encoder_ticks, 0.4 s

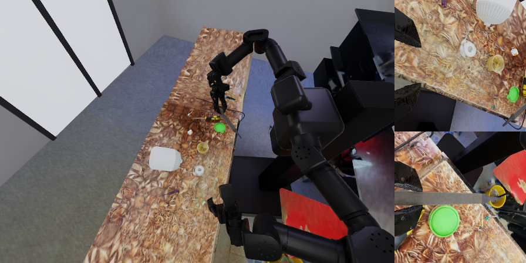R joints -124 -72 136 -114 -34 -7 71, 317 -216 60, -30 44 -84, 83 55 -1, 25. L joints -49 110 -49 -120 52 17 -63, 341 353 134, 15 -55 -82, -97 -26 0, 63. Camera 430 531 984, 4 -53 -85, -100 -7 0
639,1229,3592,750,1664,1972,2850,25,1492,3303,1486,681,2642,2246,1326,63

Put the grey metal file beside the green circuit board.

617,1146,3514,440,1484,2435,2565,0,1492,3303,1486,681,2642,2246,1326,64
